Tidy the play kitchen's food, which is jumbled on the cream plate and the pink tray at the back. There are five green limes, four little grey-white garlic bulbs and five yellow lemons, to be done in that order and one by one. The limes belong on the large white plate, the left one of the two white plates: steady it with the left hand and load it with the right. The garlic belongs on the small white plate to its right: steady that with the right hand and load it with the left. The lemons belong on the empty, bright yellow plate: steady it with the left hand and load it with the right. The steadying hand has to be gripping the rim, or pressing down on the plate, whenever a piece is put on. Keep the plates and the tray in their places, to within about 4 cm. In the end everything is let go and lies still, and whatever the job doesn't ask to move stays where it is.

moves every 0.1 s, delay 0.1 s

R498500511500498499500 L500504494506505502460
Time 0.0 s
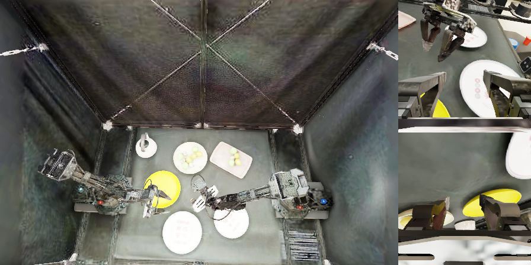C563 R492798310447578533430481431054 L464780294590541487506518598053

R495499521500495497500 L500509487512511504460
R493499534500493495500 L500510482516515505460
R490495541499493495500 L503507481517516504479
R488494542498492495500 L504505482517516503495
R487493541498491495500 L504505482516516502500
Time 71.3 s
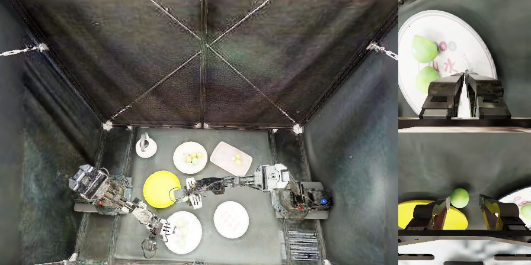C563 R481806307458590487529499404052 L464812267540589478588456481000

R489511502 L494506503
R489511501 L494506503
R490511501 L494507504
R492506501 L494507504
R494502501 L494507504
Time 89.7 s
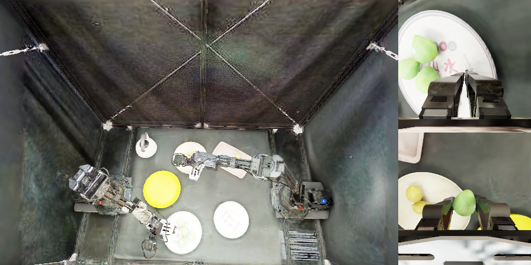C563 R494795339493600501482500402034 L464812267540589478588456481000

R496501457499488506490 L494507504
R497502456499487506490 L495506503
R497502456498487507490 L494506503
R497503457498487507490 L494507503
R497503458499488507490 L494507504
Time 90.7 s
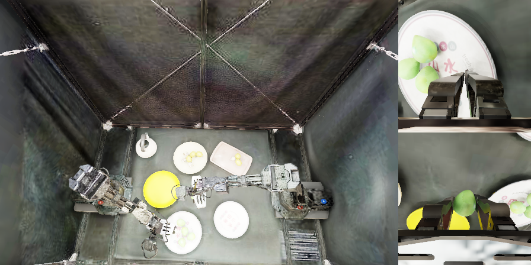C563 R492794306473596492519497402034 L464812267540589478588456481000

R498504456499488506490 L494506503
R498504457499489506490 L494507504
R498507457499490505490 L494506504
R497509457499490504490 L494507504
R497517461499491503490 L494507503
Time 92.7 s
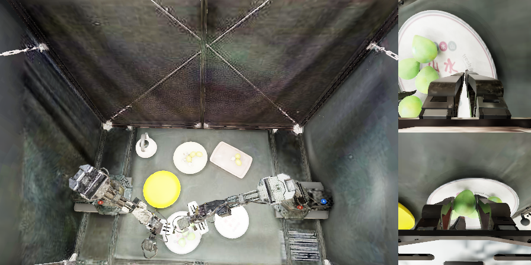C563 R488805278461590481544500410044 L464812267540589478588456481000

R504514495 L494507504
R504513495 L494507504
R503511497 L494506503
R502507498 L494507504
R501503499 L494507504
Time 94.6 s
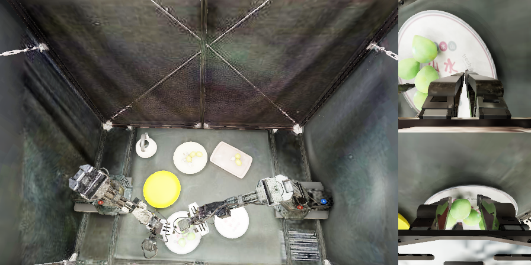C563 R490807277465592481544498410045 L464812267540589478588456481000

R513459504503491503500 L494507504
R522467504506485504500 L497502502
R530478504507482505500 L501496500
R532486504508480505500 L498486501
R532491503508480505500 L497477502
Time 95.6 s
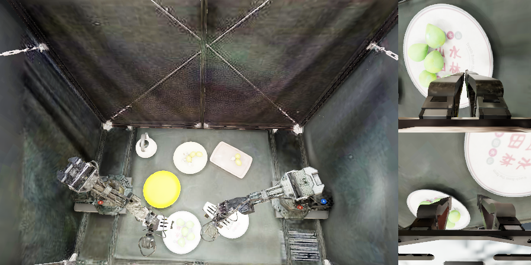C563 R515797280467593482584520449045 L461800274538591482591460494000

R528501502509480504460 L505489537493478500500
R527501503509479504469 L505493536493478500500
R527501503508479504489 L505494534493478500500
R528503503508479504500 L505495533493477500500
R529504502508480504500 L506496532493477499500
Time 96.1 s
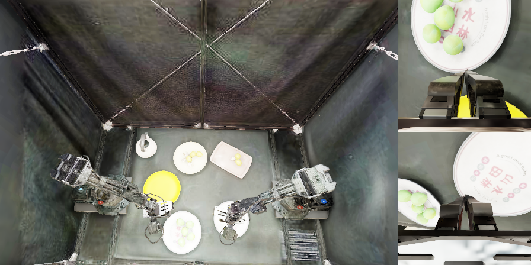C563 R526798281468593484593529478000 L461798288541590487590463524000

R530505502509480504500 L505496531494478499540
R531506503509480503500 L505496531494478499540
R533508503509479503500 L506496530494478499539
R534509504509479503500 L506496530494478499520
R537511504508480503500 L506496530494478499507
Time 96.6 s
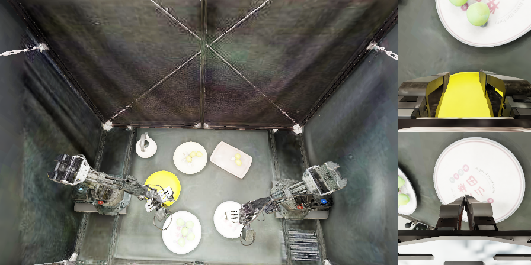C563 R541801282467593486592535516000 L462798302543590494574469559048

R538512504507482502500 L505497531494479499500
R525509503505489501500 L504497530494478500500
R512506502503495500500 L504497530494478500500
R504503501 L505496530494478500500
R502503501 L506496531494478499500
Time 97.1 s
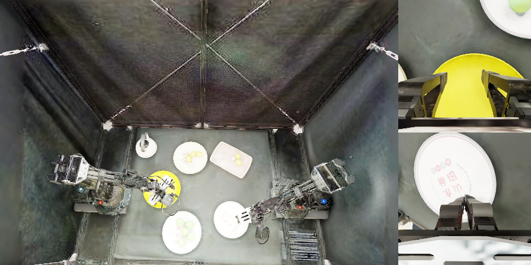C563 R550803283466593487587536533000 L462799314542591500551477583049

R501503501 L509494532494478498500
R502503501 L510493532494478498500
R501502501 L509494532495478499500
R502502501 L509494533495478499500
R501502501 L509494534495479499500
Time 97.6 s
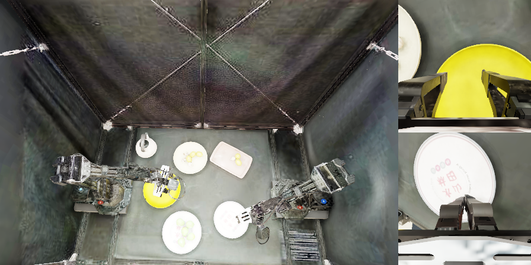C563 R551803283467593487587536533000 L462799327539592505520486597049

R501502501 L509493536495479499500
L509493538495478498500
L509494539495478498500
L509493538496480498500
L509493535496483499500
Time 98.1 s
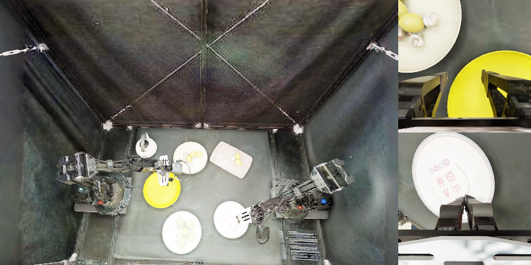C563 R551804283467594487587535533000 L463799340535593509492494599049

L508493530497486498500
L508493521499491498500
L508493518500493498500
L508493517500494498500
L507493518500494498500
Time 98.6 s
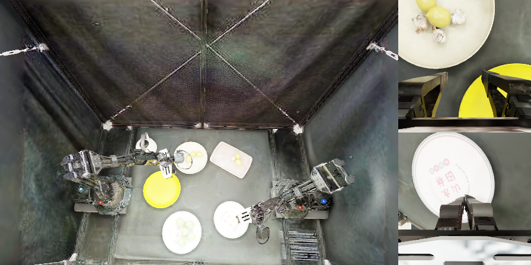C563 R551804283467594487587535533000 L463800348532594510475499597049

L507492517500495497500
L507492516501495497500
L507492516501496497500
L507493515501496498500
L507493515501496498500
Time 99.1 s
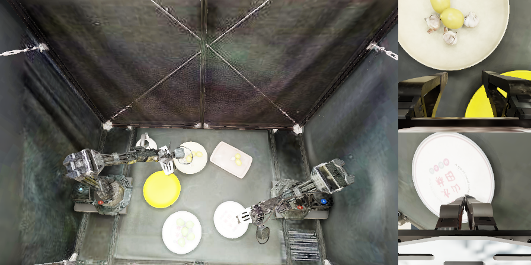C563 R551804283467594487587535534000 L463800353531594510468500595049

L507492512501497498500
L506492510501499497500
L506492509502499497500
L506492508502499497500
L506492507502500497500
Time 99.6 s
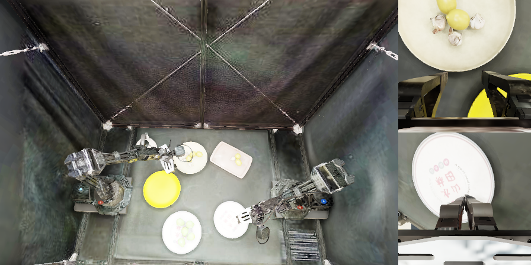C563 R551804284467594487587535533000 L464800354531595510466501594049

L506492507502500497500
L505494506
L504495504
L503496503
L501497501
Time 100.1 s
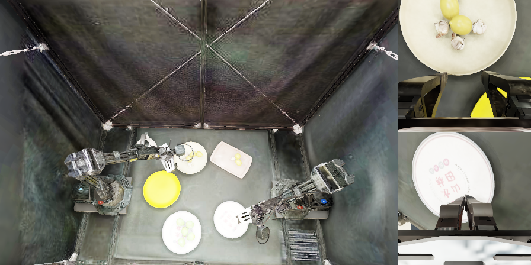C563 R551804284467594487587535533000 L465798355533594512466500594049

hold
hold
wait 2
R497509498 L509505506
R495518498 L517509512
R496518498 L519514513499499501500
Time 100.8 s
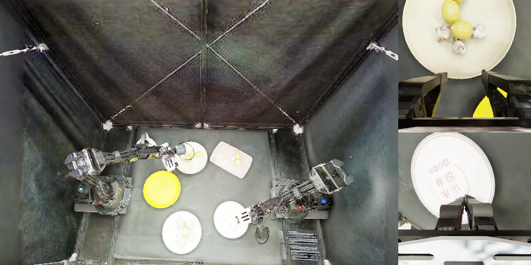C563 R550806283467594487587535533000 L468799357534593512466500594049

R498514499 L517515512
R500510500 L513517508
R501508500 L510518505
R504507501 L508518503
R506506502 L507519502
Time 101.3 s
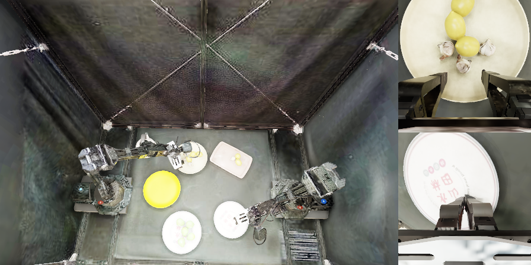C563 R549811283467593487587536534000 L473804361533594512465500594049

R507506502 L506519502
R507506503 L505520501
R508506503 L503514500
R510507504 L502508499
R509507503 L501503498
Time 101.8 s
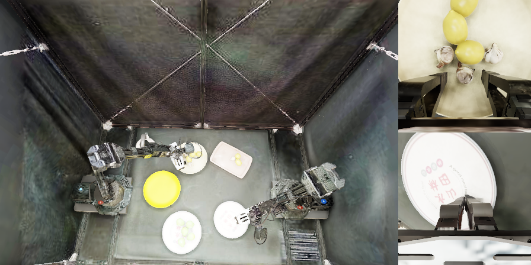C563 R550811283465592486586538533000 L476811363533594512465500594049

R509506503 L500503497
R508506503 L500503498
R509506503 L500503498
R508506503 L500502498
R508506503 L500501498
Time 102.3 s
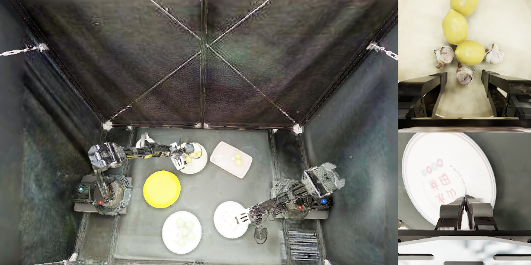C563 R550811283464592486586539533000 L476811363533594512465500594049

R509506503 L500501498500500500460
R509506503 L500500498500500500460
R509506503 L500500499500500500465
R509506503 L499501498500500501479
R509506503 L500501499500500500479
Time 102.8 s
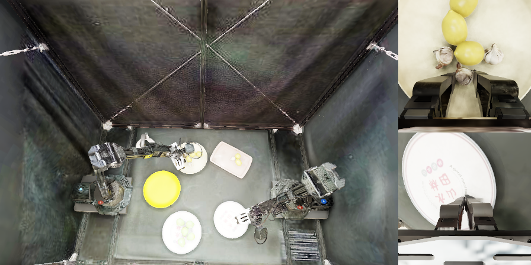C563 R550811283464592486586539533000 L476811363533594512465500594022

R509506503 L499501499500500500479
R509506503 L497491498
R509506503 L495483498
R509506503 L496482498
R509506503 L496484498
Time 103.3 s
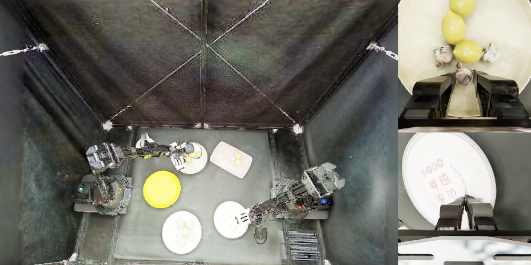C563 R550811283464592486586539533000 L475808362533594512465500594022

R509506503 L496484498
R509506503 L495485498
R509506503 L496486499
R509506503 L496489499
R509506503 L496490498
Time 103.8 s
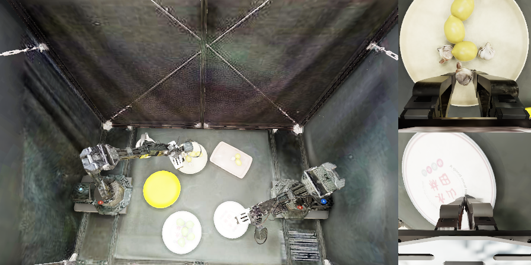C563 R550811283464592486586539533000 L474803361533594512465500594022

R509506503 L497490499
R509506503 L496489499
R509506503 L497492499
R509506503 L498495500
R509506503 L499497500
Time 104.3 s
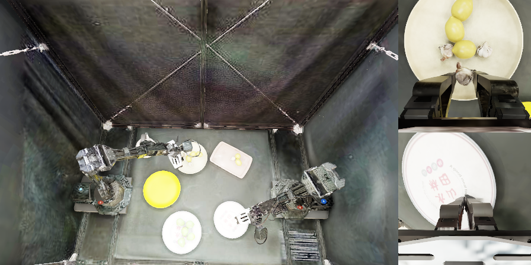C563 R550811283464592486586539533000 L474800361533594512465500594022

R509506503 L499497500
R509506503 L499497500
R509506503 L499497501
R509506503 L499498500
R509506503
R509506503
R509506503
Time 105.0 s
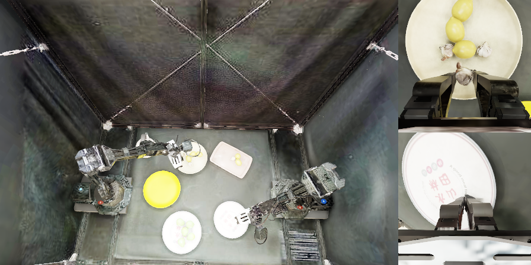C563 R550811283464592486586539533000 L473799361533594512465500594022

R509506503500501497500
R509506503
R509506503
R509506503501500497500
R509506503501500497500
R509506503501500497500
